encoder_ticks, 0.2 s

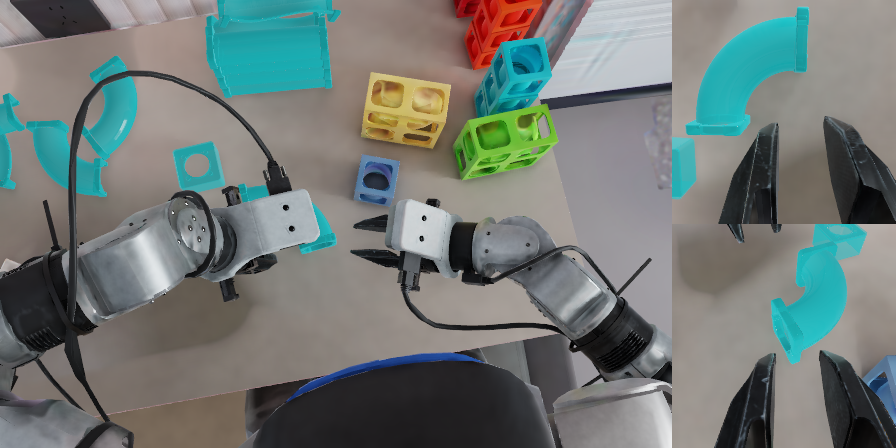R joints 1 -36 23 -30 13 25 39, 202 -27 60, 31 83 -47, 94 -35 0, 22. L joints -80 68 -72 -38 -64 65 -23, 212 76 86, 5 -34 -94, -100 -8 -2, 22. Camera 99 22 709, 19 -4 -98, -20 -98 0
2055,1636,2308,1708,2197,2331,2497,22,1143,2821,1234,1614,1324,2786,1787,22

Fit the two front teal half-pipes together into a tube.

2055,1630,2300,1701,2202,2341,2499,23,1140,2825,1236,1615,1325,2782,1772,23
